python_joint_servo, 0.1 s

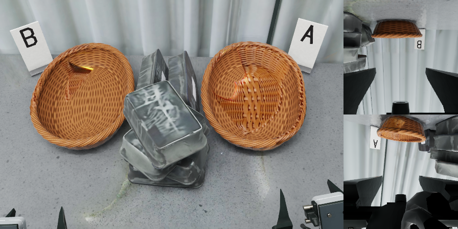R joints 18 27 8 15 10 -8, 271 -191 177, 99 14 -9, -16 98 -15, 76. L joints 2 3 -1 -3 -2 1, 245 264 123, 99 6 -13, -6 100 0, 84. Camera -1 1 699, 64 5 -77, 4 -100 -3
right.servo_j([0.307, 0.478, 0.132, 0.256, 0.179, -0.132])
right.gripper.move(0.076)
left.servo_j([0.029, 0.056, -0.022, -0.061, -0.033, 0.014])
left.gripper.move(0.084)

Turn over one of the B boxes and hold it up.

right.servo_j([0.383, 0.630, 0.153, 0.427, 0.187, -0.204])
right.gripper.move(0.075)
